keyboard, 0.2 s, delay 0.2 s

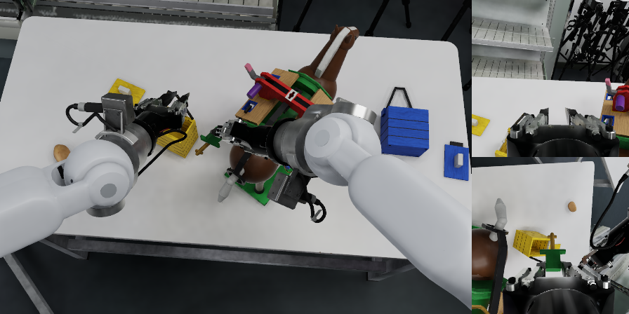R -30 780 336, -58 72 39, -74 -66 11, 24. L -107 805 430, 30 59 75, 95 -21 -22, 25. Camera 1081, 0 94 35, 100 0 0

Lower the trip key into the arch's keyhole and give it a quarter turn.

R> d15 r10 w8 i3 q5 l5 x24
